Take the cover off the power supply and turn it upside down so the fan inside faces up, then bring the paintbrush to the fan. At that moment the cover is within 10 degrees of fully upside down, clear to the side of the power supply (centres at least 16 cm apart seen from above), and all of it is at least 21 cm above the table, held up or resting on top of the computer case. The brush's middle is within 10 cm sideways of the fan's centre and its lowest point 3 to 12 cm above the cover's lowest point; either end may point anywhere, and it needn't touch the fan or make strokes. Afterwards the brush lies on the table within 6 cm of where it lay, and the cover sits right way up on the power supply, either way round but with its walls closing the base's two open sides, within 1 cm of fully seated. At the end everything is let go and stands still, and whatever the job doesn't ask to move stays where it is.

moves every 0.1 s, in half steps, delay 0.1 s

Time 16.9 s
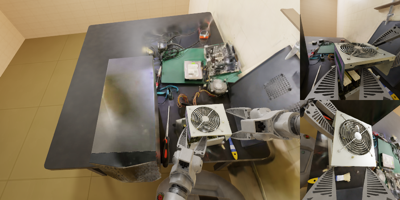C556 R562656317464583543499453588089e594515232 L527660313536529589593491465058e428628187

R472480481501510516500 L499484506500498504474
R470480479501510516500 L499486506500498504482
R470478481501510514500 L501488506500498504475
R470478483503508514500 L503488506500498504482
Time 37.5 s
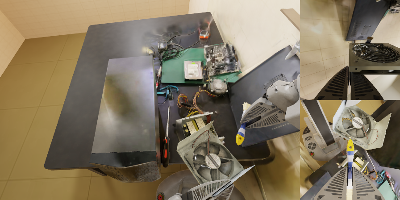C556 R560623301461592502425467558013e597511229 L538617258582471549448499586004e414602173

R445438465492530523500
R461460473494522517500
R476478482495512511500
R479484486495510509500
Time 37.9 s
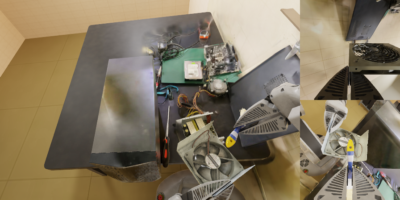C556 R550613293449586504442462572013e600503219 L538617258582471549448499586004e414602173

R477486486495510509500
R479486486497510508500
R483488488497508508500
R479486490497508508500
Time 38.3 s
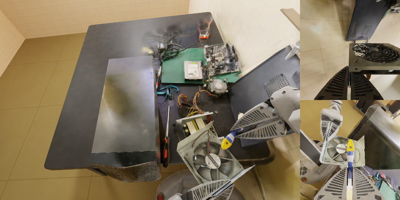C556 R546611290444583504449462577013e600501216 L538617258582471549448499586004e414602173

R477486488497510510500
R479486486495510511500
R477484488495510511500
R479486486495508509500e493492485
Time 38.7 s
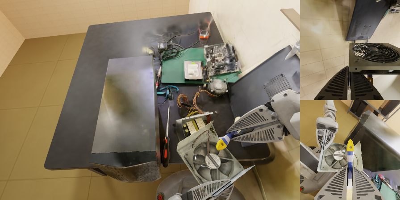C556 R541608287439579506457461581013e601500213 L538617258582471549448499586004e414602173

R485490489497506506500e489494489
R487492487497506506500
R483488486495508509500
R479484486495510511500
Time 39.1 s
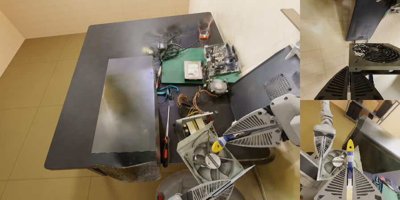C556 R538606285435576506462461584013e600498211 L538617258582471549448499586004e414602173

R478486484495510511500
R478486484495510511500
R477486486495510513500
R479488488495510511500
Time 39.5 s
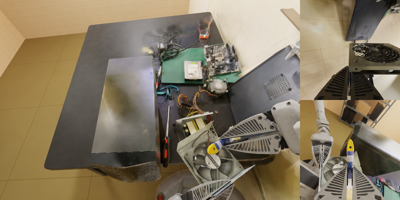C556 R534604281429570508472462588013e601497207 L538617258582471549448499586004e414602173

R481488488495508511500
R483488490497508508500
R483490492497508508500e489494489
R485492493497506506500e489496491
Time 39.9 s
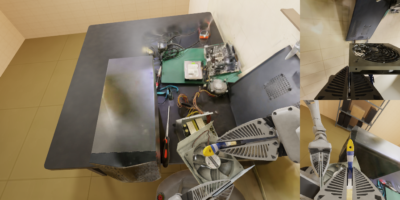C556 R530602278426566509479463591013e602496205 L538617258582471549448499586004e414602173

R489494491498504504500
R489494491498504504500
R487492495499504506500
R487494495499504506500
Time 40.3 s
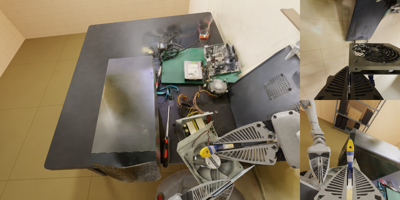C556 R528601276424564511483465592013e601495204 L538617258582471549448499586004e414602173

R487492495499504506500
R489492495498504504500
R489492495498504504500
R492494497
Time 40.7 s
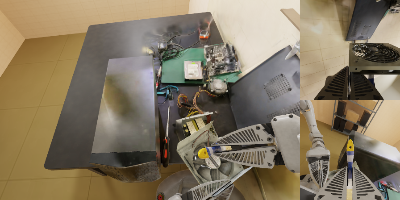C556 R526600275422561512487465593013e602495203 L538617258582471549448499586004e414602173

R494496499498502504500
R494496499
R494498499498504504500
R492498499
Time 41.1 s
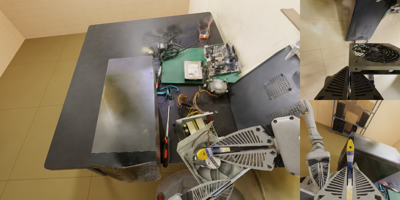C556 R526599274421560513489466593013e602495202 L538617258582471549448499586004e414602173

R492496499
R494494501498502502500
R494496499
R493498495498502502500
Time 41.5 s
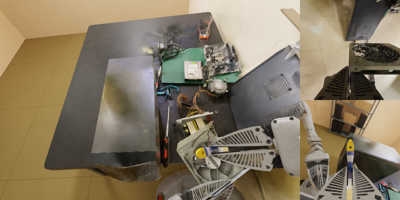C556 R525598274420559513491467594013e602494202 L538617258582471549448499586004e414602173

R493498495
R494496497
R492496497500500504500
R492496497
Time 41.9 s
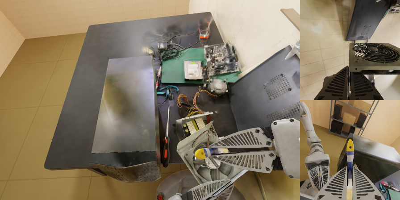C556 R524598274420558514492467594013e601494201 L538617258582471549448499586004e414602173

R494500497498502502500
hold
hold
hold
